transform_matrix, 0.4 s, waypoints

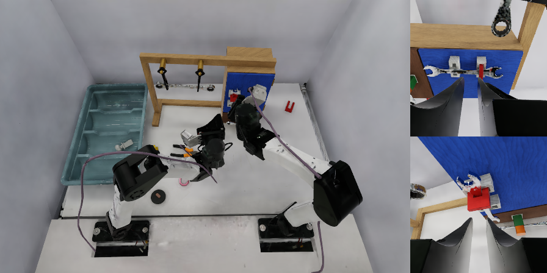R 408 -129 249, 98 -3 -20, -10 -94 -33, 19. L 370 -58 214, 99 12 0, -1 3 100, 20. Camera -167 10 942, 53 -2 -85, -2 -100 1
right matrix: 0.174 -0.095 0.980 0.408 -0.343 -0.939 -0.030 -0.129 0.923 -0.331 -0.196 0.249; gripper: 0.019
left matrix: -0.124 -0.005 0.992 0.370 0.992 0.034 0.124 -0.058 -0.034 0.999 0.001 0.214; gripper: 0.020

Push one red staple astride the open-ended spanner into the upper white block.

right matrix: -0.089 -0.048 0.995 0.404 -0.652 -0.752 -0.094 -0.131 0.753 -0.658 0.036 0.244; gripper: 0.006
left matrix: -0.113 0.002 0.994 0.370 0.993 0.039 0.113 -0.058 -0.039 0.999 -0.007 0.214; gripper: 0.019
